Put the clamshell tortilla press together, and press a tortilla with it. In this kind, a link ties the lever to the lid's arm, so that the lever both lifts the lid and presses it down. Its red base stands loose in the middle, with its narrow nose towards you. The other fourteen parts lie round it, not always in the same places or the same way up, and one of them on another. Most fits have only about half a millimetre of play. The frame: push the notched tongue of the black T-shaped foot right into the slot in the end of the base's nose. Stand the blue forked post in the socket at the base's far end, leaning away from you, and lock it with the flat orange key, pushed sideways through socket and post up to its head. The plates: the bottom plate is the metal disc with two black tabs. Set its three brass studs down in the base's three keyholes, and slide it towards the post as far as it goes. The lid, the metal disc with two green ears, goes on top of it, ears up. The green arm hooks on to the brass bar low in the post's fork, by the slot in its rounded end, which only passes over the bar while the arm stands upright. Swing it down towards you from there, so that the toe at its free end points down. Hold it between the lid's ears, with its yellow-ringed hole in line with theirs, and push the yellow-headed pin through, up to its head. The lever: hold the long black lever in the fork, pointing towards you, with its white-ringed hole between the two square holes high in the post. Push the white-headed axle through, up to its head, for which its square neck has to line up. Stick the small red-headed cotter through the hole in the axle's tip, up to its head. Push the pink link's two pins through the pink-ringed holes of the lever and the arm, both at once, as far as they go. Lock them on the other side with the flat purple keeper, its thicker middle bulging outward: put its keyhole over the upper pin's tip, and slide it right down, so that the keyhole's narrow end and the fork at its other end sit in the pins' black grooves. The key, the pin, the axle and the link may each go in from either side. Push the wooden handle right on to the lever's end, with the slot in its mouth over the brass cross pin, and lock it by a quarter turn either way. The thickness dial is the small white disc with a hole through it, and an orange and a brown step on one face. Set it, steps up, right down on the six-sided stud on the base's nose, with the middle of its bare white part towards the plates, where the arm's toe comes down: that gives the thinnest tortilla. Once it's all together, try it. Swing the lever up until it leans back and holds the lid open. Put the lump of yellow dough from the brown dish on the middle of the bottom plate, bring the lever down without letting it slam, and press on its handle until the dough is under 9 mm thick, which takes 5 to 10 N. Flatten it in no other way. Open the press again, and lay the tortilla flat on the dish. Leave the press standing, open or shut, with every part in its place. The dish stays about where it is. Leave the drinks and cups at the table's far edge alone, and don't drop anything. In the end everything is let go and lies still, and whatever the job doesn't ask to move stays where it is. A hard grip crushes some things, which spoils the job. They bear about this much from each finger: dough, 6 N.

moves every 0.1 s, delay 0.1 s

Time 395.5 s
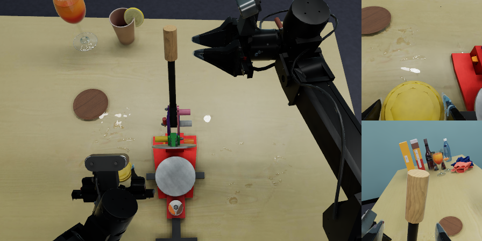C565 R507608337400498496495534594045 L465667297499557582600499501057

L483503511498506499500
L480504515498507499500
L471503520499506499500
L485502513499506499500
L488503516500506499500
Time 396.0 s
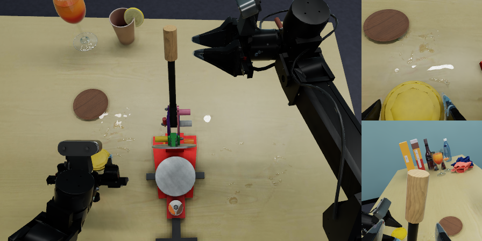C565 R507608337400498496495534594045 L452668304503559581600498498057

L485506522500507499500
L479505529501507499500
L489502519501506499500
L494501521502507499500
L493503528502508499500
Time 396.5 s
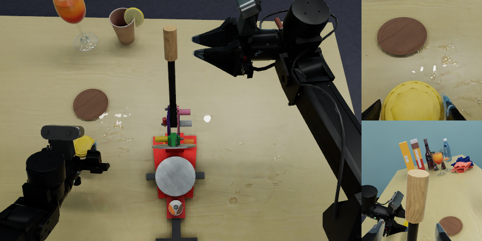C565 R507608337400498496495534594045 L443670313507559581600498493057

L487505535503507499500
L494503522502506499500
L498503523503507499500
L499504531504507499500
L496505538505507499500
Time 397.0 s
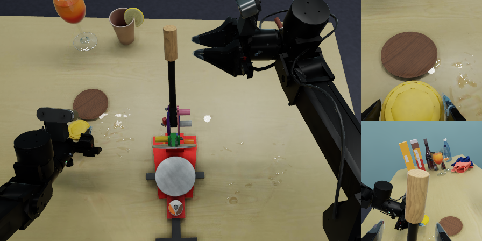C565 R507608337400498496495534594045 L437672325512556582599498487057

L499503524503506499500
L504503524503506499500
L507505529503506500500
L506507532504506500500
L505504522503505499500
